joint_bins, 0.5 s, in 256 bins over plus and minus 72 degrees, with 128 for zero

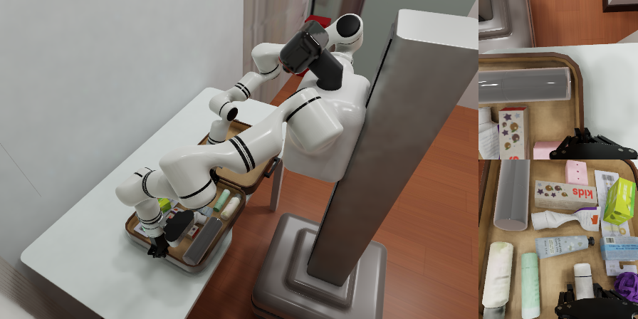R joints 83 123 -149 -44 72 49 -18, 336 122 36, 15 26 -95, 99 -5 14, 37. L joints -38 -66 149 60 -94 -56 176, 318 409 43, 0 0 -100, 7 100 0, 6. Camera -72 711 894, 29 -64 -71, -91 -42 0

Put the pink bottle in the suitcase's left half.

131 119 129 112 126 135 139 147 128 128 128 128 128 128 128 0
